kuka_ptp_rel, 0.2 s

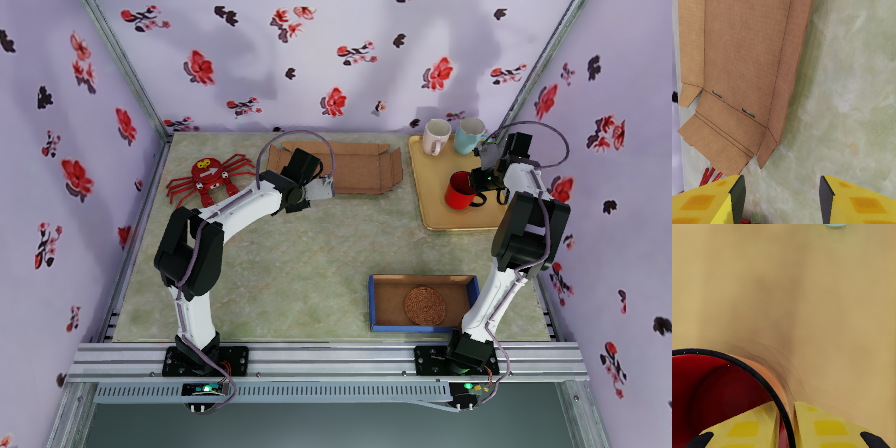R joints -19 117 90 -32 -15 -25, 491 -426 83, 54 9 -84, 18 -98 1, 7. L joints -32 109 82 -31 -18 53, 429 93 111, 60 -2 -80, -79 -17 -58, 38. Camera -174 2 949, 51 -1 -86, -1 -100 1

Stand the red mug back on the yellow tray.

R: PTP_REL {A1 0.00, A2 0.03, A3 0.01, A4 0.04, A5 -0.06, A6 -0.01}
R: GRIP(0.0)
L: PTP_REL {A1 0.64, A2 2.64, A3 -1.04, A4 6.45, A5 0.38, A6 5.77}
L: GRIP(38.9)
